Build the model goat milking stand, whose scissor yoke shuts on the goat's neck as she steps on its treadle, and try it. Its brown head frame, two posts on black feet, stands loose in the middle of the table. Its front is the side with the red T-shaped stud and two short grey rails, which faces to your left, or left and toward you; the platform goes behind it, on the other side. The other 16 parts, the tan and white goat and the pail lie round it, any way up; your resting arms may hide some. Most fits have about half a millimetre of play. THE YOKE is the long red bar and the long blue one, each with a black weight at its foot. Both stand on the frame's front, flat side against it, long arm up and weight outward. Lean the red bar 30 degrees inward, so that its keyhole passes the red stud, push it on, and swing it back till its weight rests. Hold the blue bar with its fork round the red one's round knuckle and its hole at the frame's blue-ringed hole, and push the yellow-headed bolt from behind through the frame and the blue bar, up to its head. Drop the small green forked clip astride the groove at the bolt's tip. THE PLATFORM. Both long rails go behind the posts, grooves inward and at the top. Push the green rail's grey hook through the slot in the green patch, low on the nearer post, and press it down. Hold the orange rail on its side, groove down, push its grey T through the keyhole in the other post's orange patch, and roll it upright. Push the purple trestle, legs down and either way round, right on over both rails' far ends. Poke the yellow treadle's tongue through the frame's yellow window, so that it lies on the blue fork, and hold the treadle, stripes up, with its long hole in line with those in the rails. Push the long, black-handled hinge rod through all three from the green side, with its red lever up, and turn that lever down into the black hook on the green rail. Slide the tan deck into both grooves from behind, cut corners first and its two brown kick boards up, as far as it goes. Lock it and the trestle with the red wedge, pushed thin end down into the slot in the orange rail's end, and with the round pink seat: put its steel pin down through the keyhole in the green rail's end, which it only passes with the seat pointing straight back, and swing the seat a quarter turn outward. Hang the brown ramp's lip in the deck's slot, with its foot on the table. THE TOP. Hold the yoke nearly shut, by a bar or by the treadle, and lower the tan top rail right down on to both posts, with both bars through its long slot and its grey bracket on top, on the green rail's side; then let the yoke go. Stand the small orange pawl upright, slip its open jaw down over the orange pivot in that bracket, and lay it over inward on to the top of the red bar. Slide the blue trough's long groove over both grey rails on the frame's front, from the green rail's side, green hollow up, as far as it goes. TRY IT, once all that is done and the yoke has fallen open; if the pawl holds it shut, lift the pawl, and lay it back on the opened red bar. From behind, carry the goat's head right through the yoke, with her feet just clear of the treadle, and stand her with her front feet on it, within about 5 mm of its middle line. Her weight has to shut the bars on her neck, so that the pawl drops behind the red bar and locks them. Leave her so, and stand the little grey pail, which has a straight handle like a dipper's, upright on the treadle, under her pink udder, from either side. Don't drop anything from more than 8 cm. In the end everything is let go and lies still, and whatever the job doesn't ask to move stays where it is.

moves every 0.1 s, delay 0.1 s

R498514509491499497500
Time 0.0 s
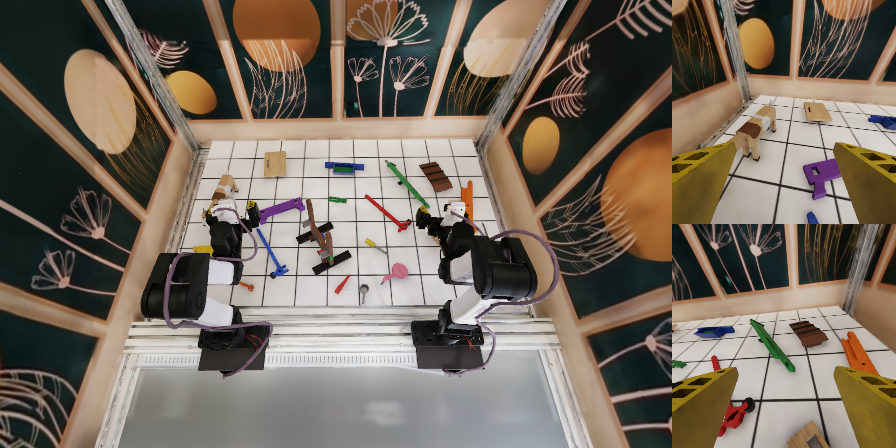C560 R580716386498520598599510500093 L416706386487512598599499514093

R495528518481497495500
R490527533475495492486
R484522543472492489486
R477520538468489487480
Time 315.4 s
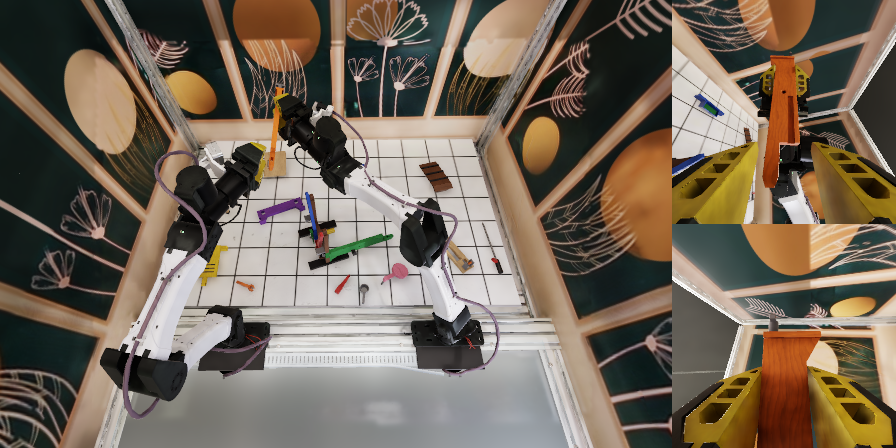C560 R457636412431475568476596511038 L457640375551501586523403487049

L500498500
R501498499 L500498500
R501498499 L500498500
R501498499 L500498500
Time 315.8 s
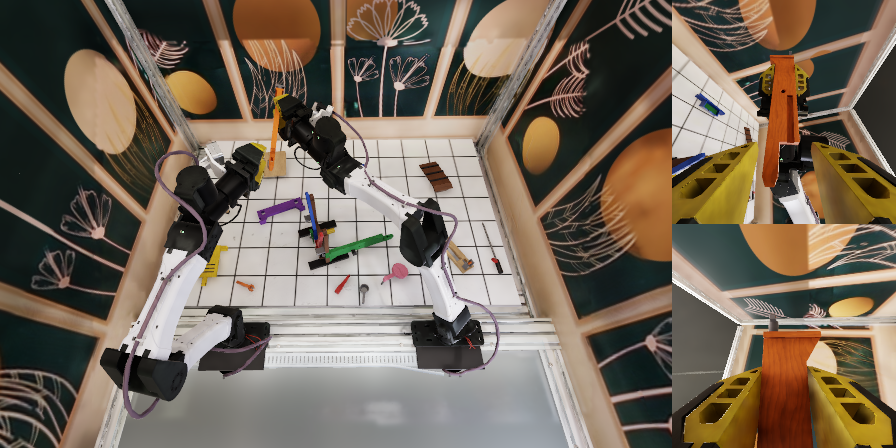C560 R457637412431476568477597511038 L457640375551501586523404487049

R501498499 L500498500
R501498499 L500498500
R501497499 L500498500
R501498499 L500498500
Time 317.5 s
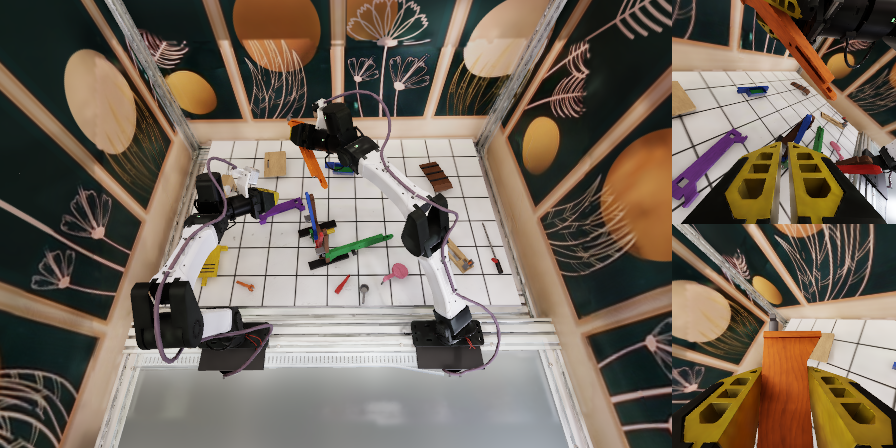C560 R468670420427536558566560546038 L457686380578531555563456436003

R526568482510464463490 L512556495544534515500
R530567476508461467490 L517551493538528509500
R532565472507458470490 L521545493530522505500
R534561467506455475490 L522529493517514500500
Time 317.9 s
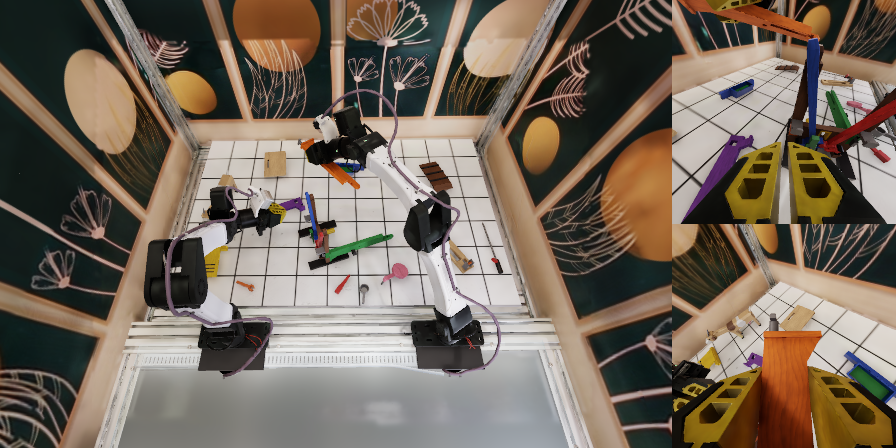C560 R481689418431560540563524573038 L460709378588529538541493409003

R537560463504452478490 L522518493506509498500
R539557458503450484490 L516508493501506497500
R541554455501448489490 L510506493497504497500
R541550456503448497490 L506508492495503498500
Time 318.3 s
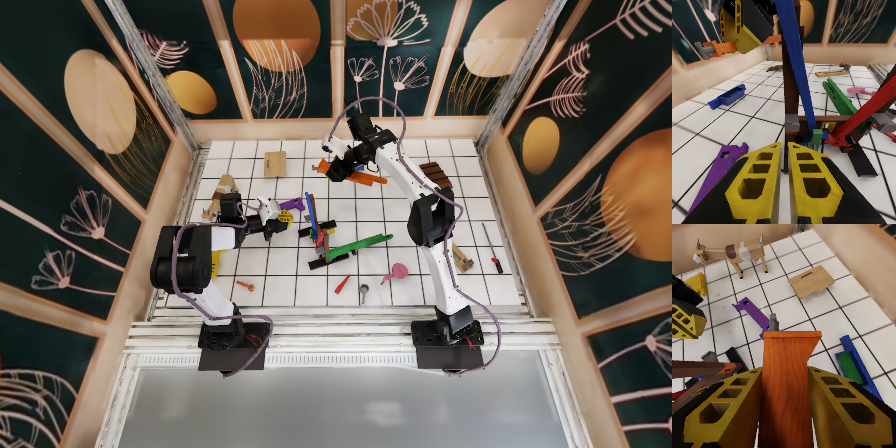C560 R494703411435574517531505595038 L465714377591526534534505406003

R541550457504449503490 L505509492493503498500
R530557460505454507490 L505509492493503497500
R519564463505459510490 L505509491493503497500
R488557461499474508490 L505509491493503497500
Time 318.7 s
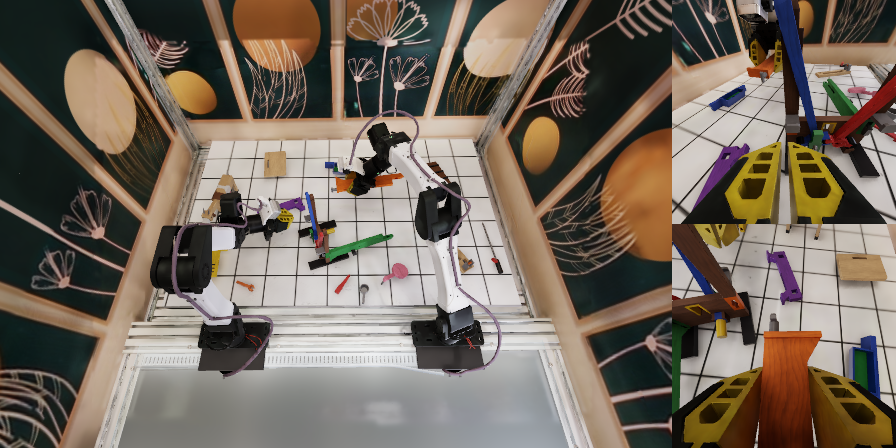C560 R507716405434575497487493599038 L465714378591526534533506406003

R462543461493487506490 L505509492493502498500
R455523464492494505490 L505507493494502498500
R455507465492494505490 L504504495495501498500
R471501473492497504490 L502503497496501499500
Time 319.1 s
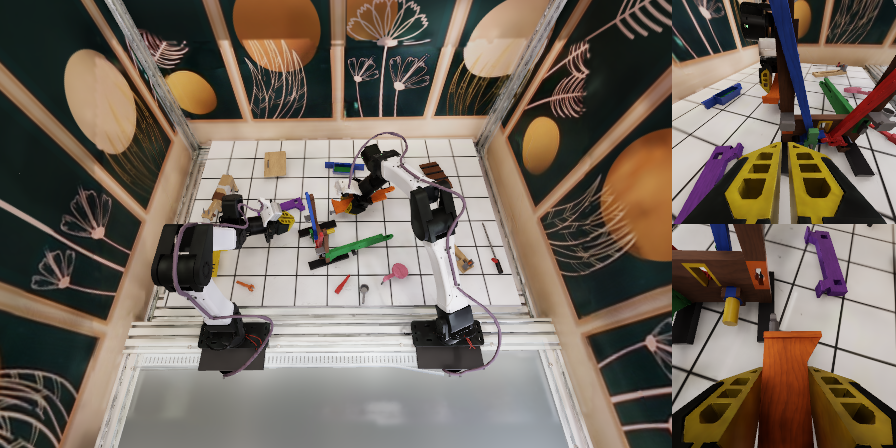C560 R501731395435575485470493595038 L466715376591526531532502405003

R486498483492500504490 L500502498
R494497488492501503490
R495496489492501503490
R495495489492501503490
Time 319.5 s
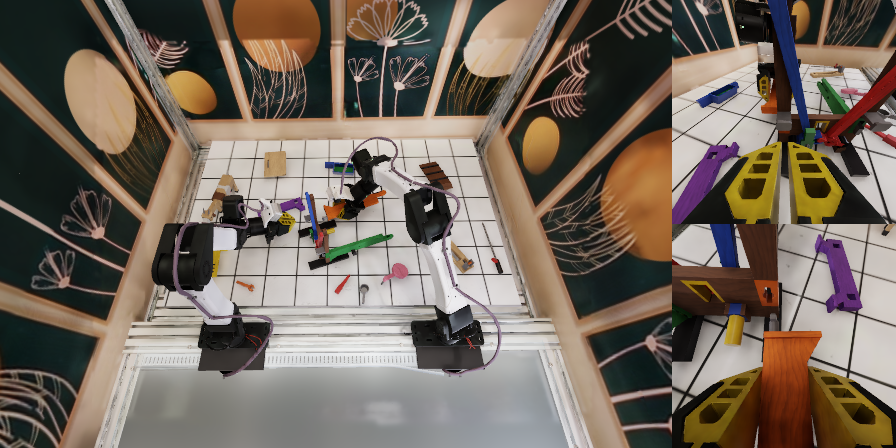C560 R496732392435574482467494594038 L466716375592526530531500405003

R496495489492501503490
R496496490494501503490
R497497492495500502490 L500498502
R499498494496500501490 L500498502
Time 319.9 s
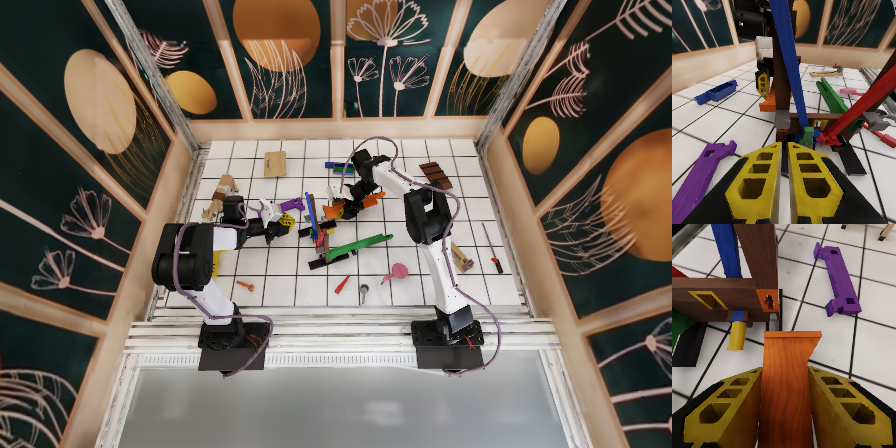C560 R495731391433572481469496595038 L466716375592526529531498405003

R500497497 L500498502
R501498498 L500497502
R501499498 L500498502
R501499498 L500498502
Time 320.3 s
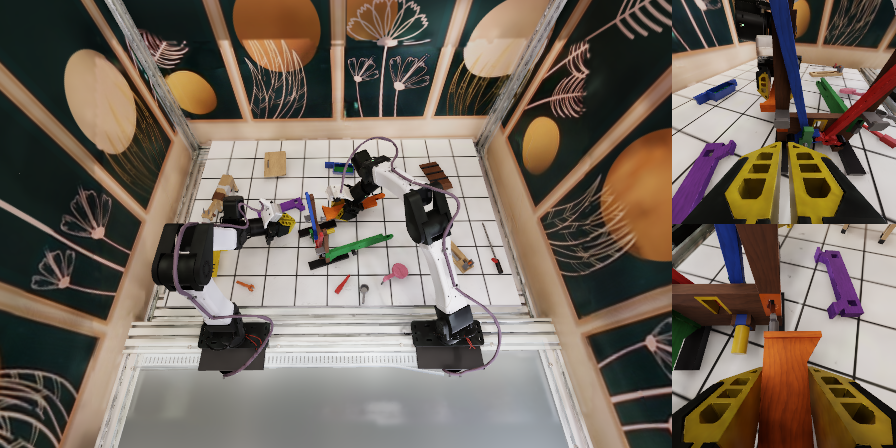C560 R495731390432570479469498595038 L466717375592526529531498405003

L500498502
L500498502
L500498502
L500498502
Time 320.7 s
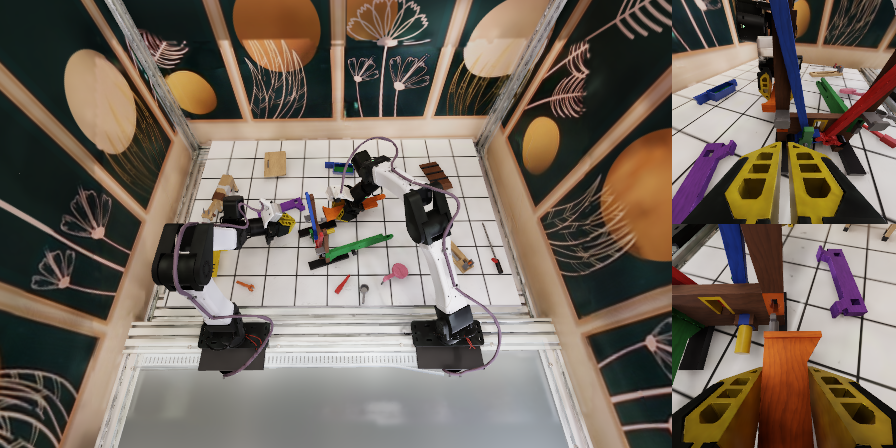C560 R495731389433571478469499595038 L466716375592526529531498405003

R500499502 L500498501
R500499502
R500499502
hold
hold
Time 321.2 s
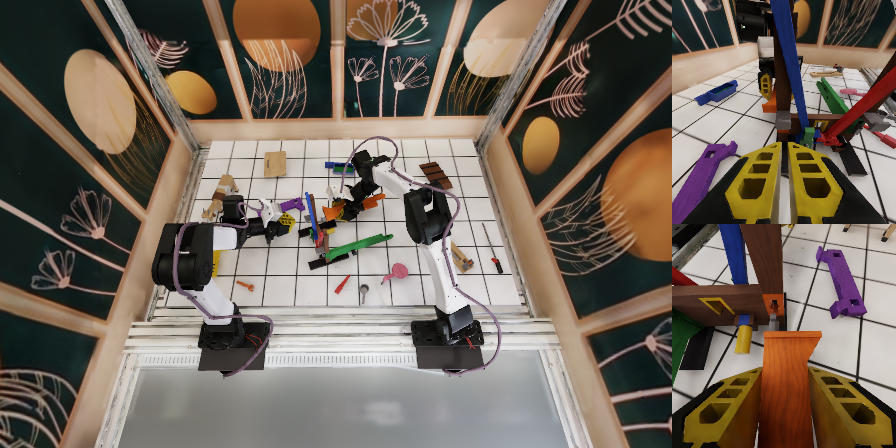C560 R495731389432571478469499595038 L466716375592526530531498405003

hold
R497500500 L504499505503499500500
R494500499501501499490 L508499510505498499500
R493500499 L511502511504499499500
R492501498501500499490 L511509510
R492501498 L507510507
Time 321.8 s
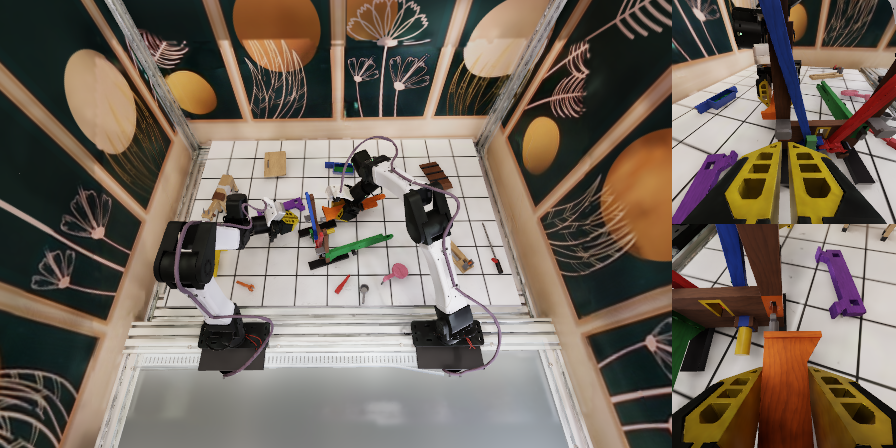C560 R494730389432570478470500595038 L469715376593524529529502404003

R493501499 L505507506499498500500
R495501501 L502505505
R496501502 L502506505
R496500502503500499490 L502506505
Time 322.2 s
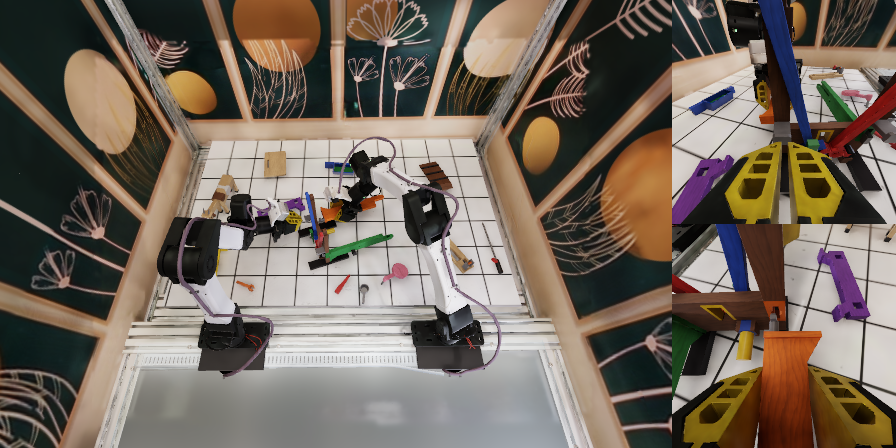C560 R493730388433571478469501595038 L472716377593524528529502404003

R496501502503500499490 L503505505
R496501502503500499490 L502505505
R497500503503500500490 L500504505
R499500503 L499505504
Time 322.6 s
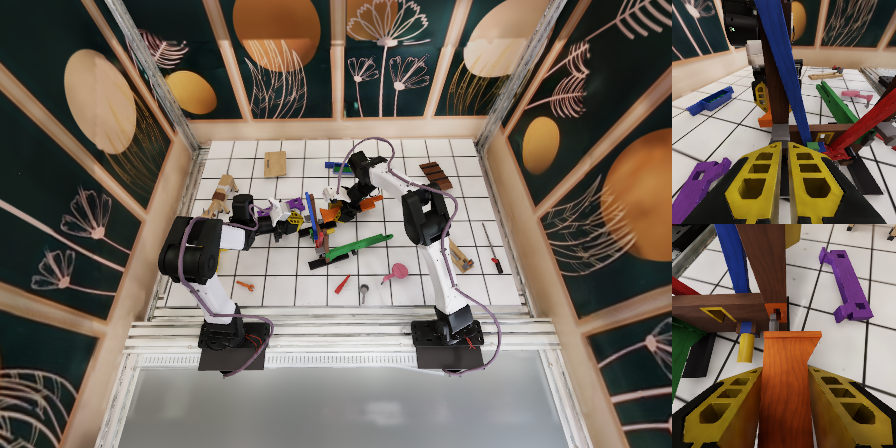C560 R493731388433571477469501595038 L473717377593524528529502404003

R500500503 L498505504
R501499501 L498505504
L498505504
L499504503
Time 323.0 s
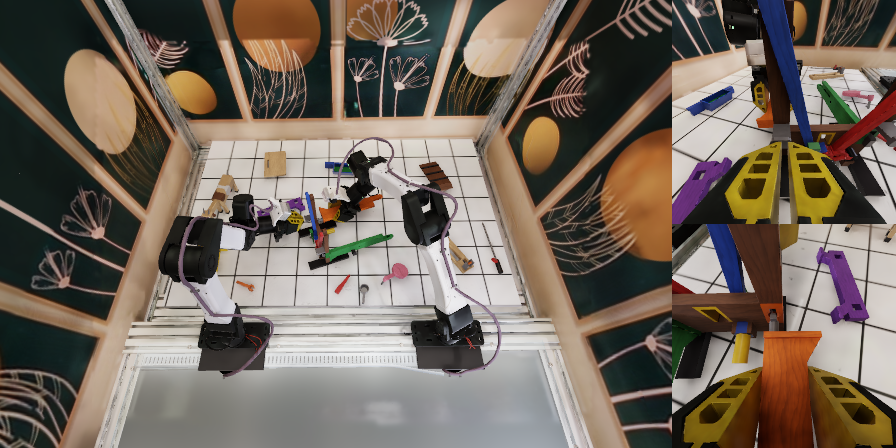C560 R492731389433571479469499595038 L473717377593524529529502404003

L499503502
L499502501
hold
hold
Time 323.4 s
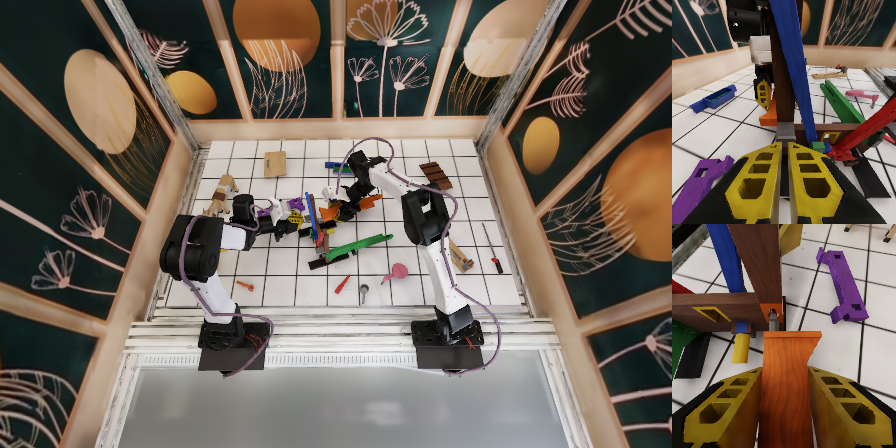C560 R492731389433571479469499595038 L472718378592524530531501405003

hold
hold
hold
hold
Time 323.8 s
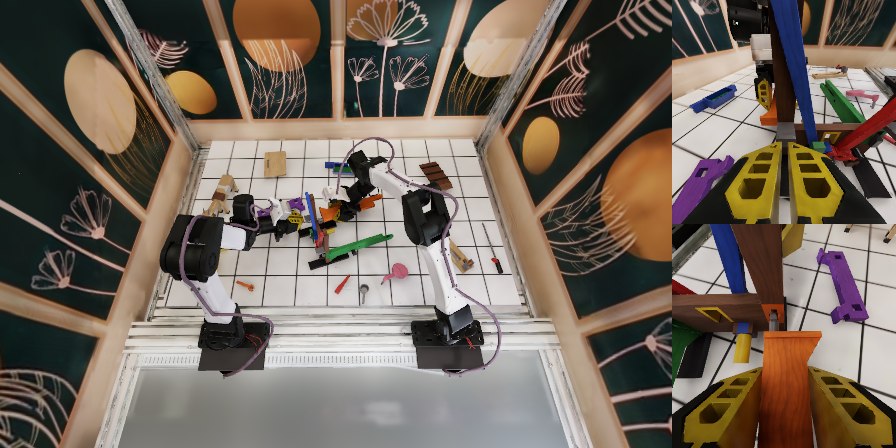C560 R492730388433572479469499595038 L472718378592524530531501405003

hold
R499500500
hold
R498500500
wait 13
R496500500
R494499500
R492499499
R491500499
R492500499
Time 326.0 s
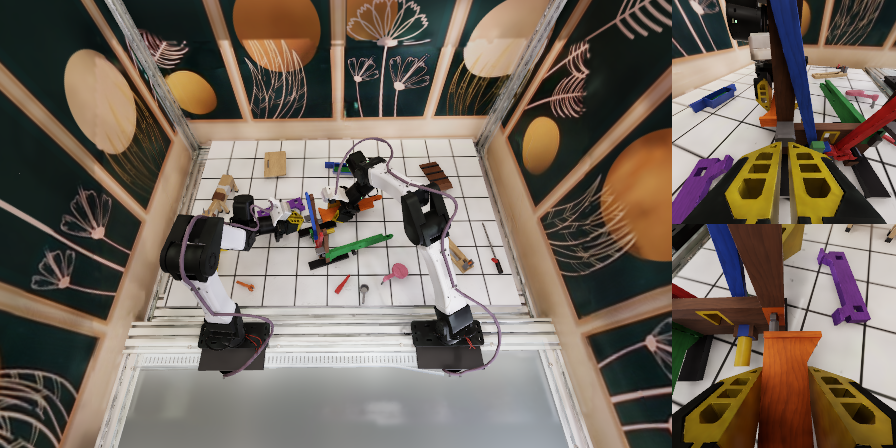C560 R491730388434572479469500595038 L472718378592524530531501405003

R494500499
R497500500
hold
hold
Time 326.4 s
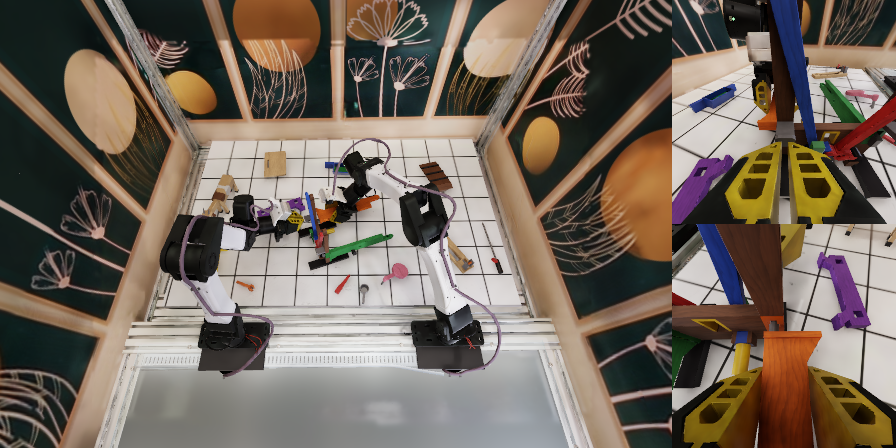C560 R489730387433572479469499595038 L472718378592524530531501405003

R497500500
R494500499
R492501498
R490501497500499500490
R492501498
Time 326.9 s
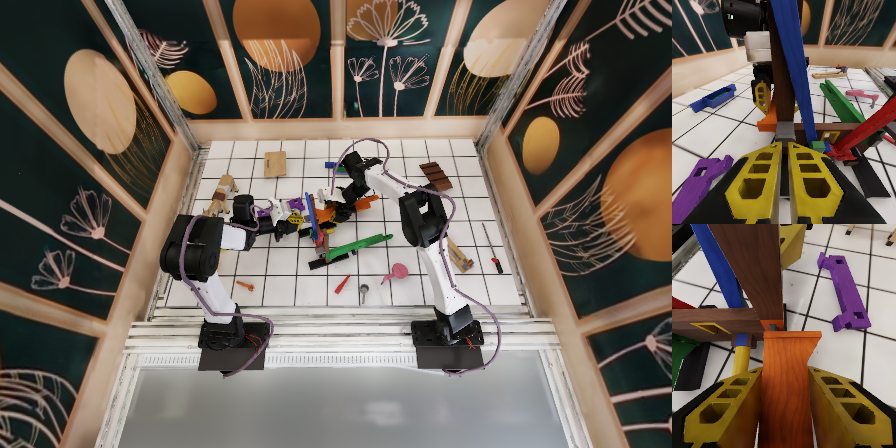C560 R488730387434572479469499595038 L472718378592524530531501405003

R494501498
R496501499
R496501499
R496501499
R496501499
R496501499
R497501499
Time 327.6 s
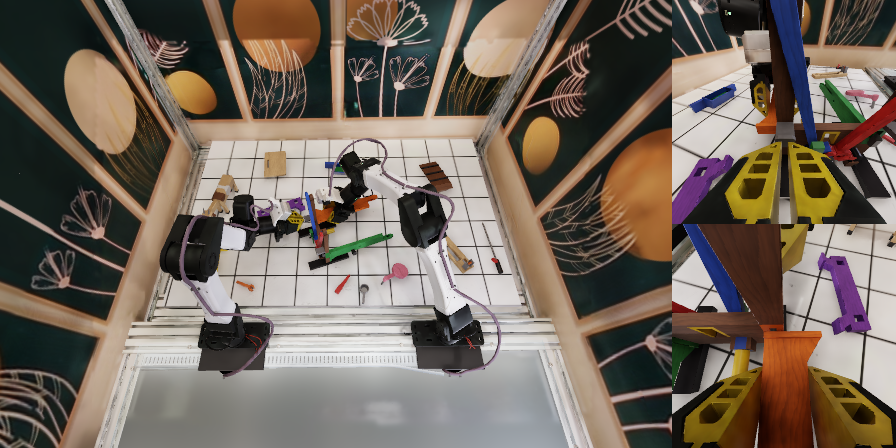C560 R488730387435573480469498595038 L472718378592524530531501405003

R497502499
R498501499
R498501499
R499501499
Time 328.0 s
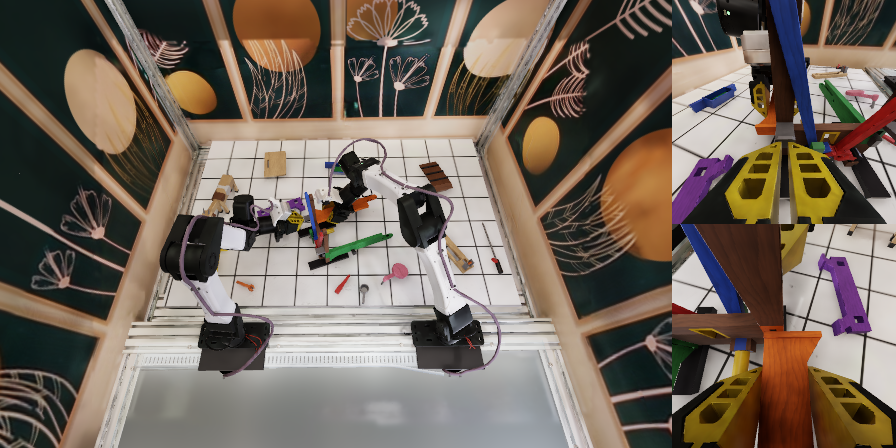C560 R487730387435573480468498595038 L472718378592524530531501405003

hold
hold
hold
R503502492492499498490
R506502485485498494490
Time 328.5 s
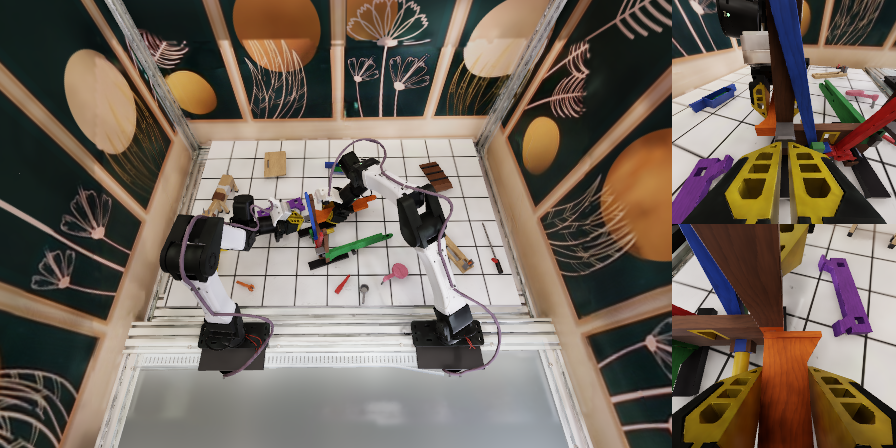C560 R487730387434572479468499595038 L472718378592524530531501405003

R506502484481498493490
R507501484480499492490
R504502491485499495490
R500502500490499497490
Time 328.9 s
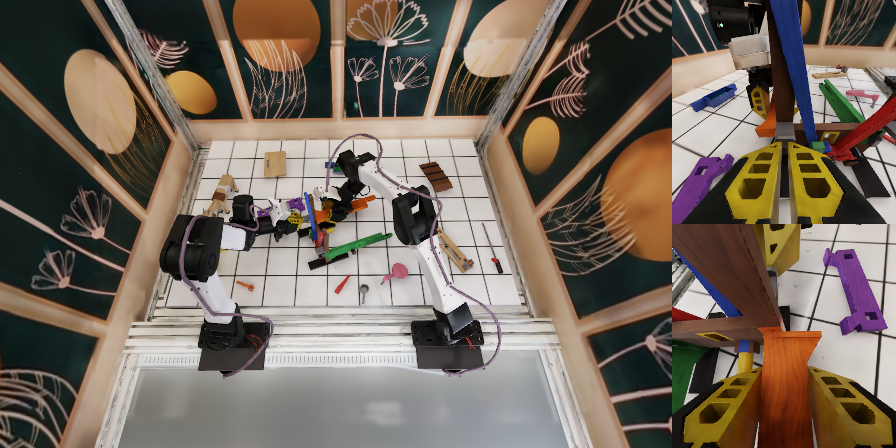C560 R487731386438572470468512594038 L472718378592524530531501405003

R500502499494499499490
R501501498496499499490
R503501496 L503499499
R502501497 L503499499
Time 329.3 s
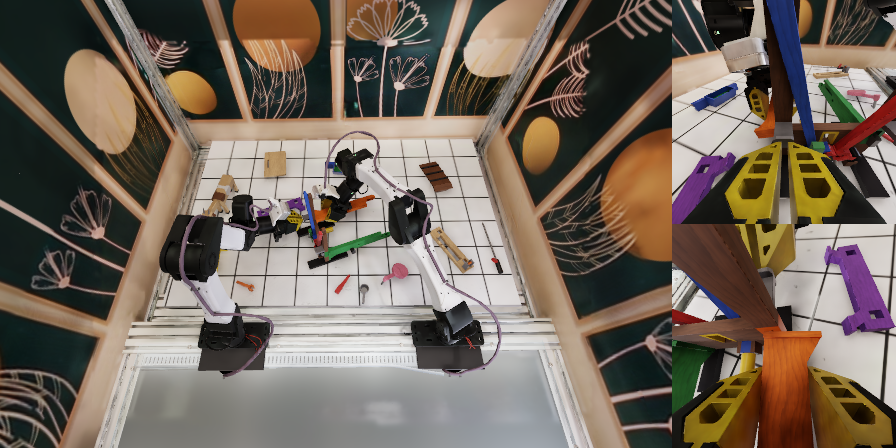C560 R486731387439571465468518593038 L472718378592525531532501405003

R502501497 L503499499
R502501497 L502499499
R502501497 L502499499
R502501498 L502499499
R502501497 L502499499
R502501498 L502499499
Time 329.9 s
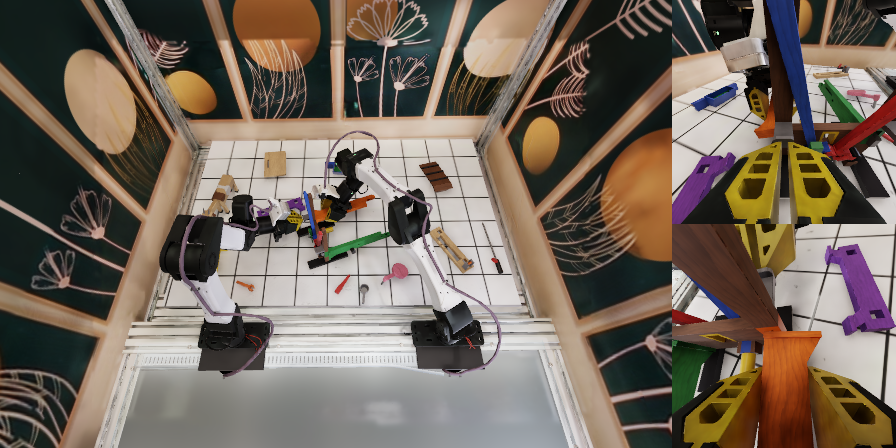C560 R486731387439571465468518593038 L472718378592525531532501405003

R502501498 L502499499
R502501498 L502499499
R502501498
R501501498
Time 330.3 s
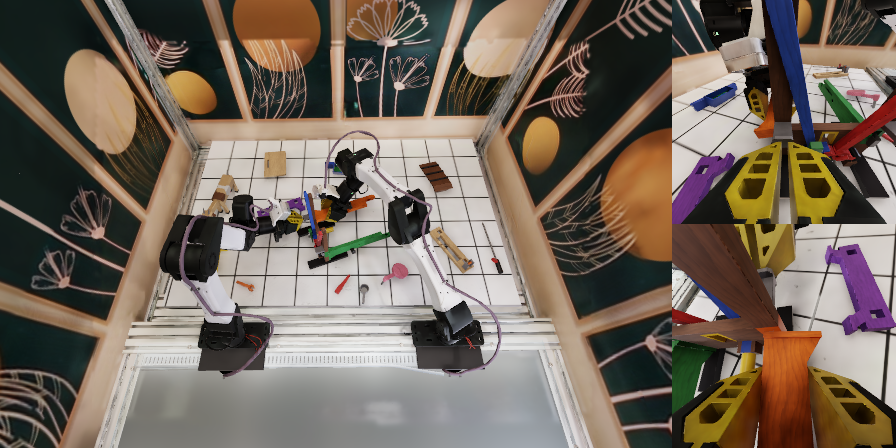C560 R486731387439571465468519593038 L472718378592525531531501405003

R501501498
R500501498
R500501499
R500501500500500500490
hold
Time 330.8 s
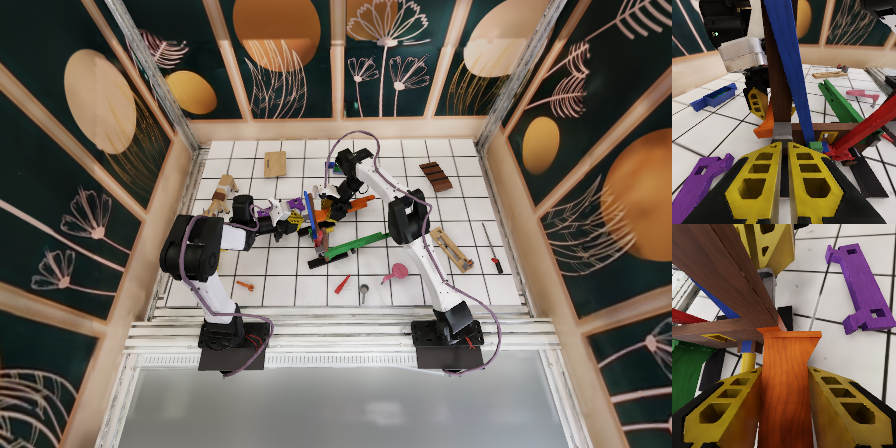C560 R486731387439571464468519593038 L472718378592525531531501405003

hold
R500501500500500500514
R501500499500500500511
R503496497499500500510
